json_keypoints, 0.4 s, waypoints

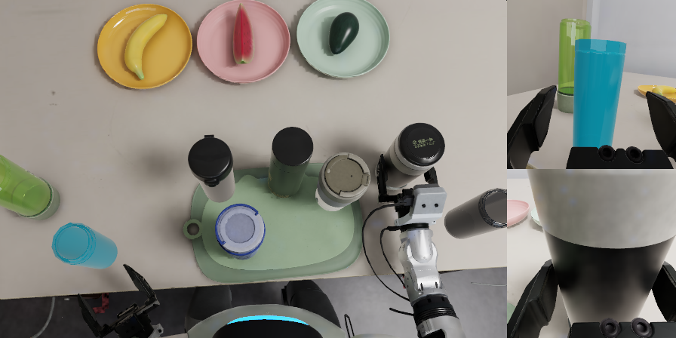R 331 -261 84, 100 4 -2, 4 -100 1, 72. L 112 263 106, 78 50 38, 54 -84 1, 82. Camera 76 16 939, 27 0 -96, -1 -100 0
{"right": {"points": [211.4, -266.0, 86.0, 329.3, -214.9, 83.2, 333.2, -307.1, 83.9]}, "left": {"points": [18.8, 202.4, 60.6, 139.7, 219.7, 106.1, 84.7, 305.5, 105.6]}}

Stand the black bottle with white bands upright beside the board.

{"right": {"points": [210.4, -265.0, 85.8, 329.0, -231.3, 83.6, 331.6, -287.8, 83.6]}, "left": {"points": [18.8, 202.7, 60.5, 139.7, 219.9, 106.1, 84.8, 305.6, 105.5]}}
